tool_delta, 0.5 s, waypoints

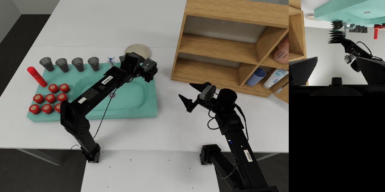R 198 628 438, -71 17 68, -69 1 -73, 87. L 8 661 596, 50 58 64, -79 0 62, 69. Camera 837, 0 84 54, 100 0 0

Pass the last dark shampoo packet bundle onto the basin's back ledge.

R506490493517500504501 L486555573439497458488
